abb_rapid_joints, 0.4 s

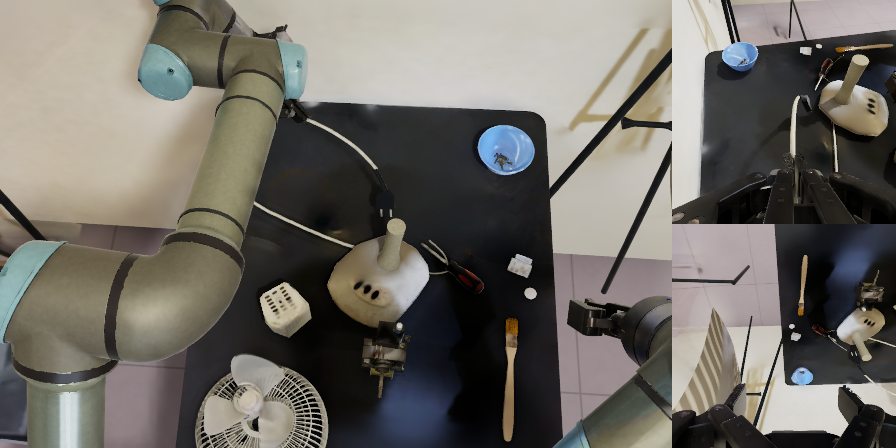R joints 46 -128 110 -96 -70 -40, 376 -271 455, 52 -1 -85, -1 100 -2, 88. L joints 88 -47 56 -95 -124 278, 760 175 202, -9 -56 -82, -99 14 1, 5. Camera -3 11 1344, 45 6 -89, 13 -99 0
T_ROB_R: MoveAbsJ [45.7,-128.0,109.6,-96.4,-69.9,-39.6], vmax, fine, tool0;
T_ROB_R: g_MoveTo 87.6;
T_ROB_L: MoveAbsJ [87.7,-46.9,55.9,-95.5,-124.2,277.7], vmax, fine, tool0;
T_ROB_L: g_MoveTo 4.9;

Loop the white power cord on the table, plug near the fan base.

T_ROB_L: MoveAbsJ [84.3,-39.2,41.5,-80.7,-123.2,292.8], vmax, fine, tool0;
T_ROB_L: g_MoveTo 0.0;
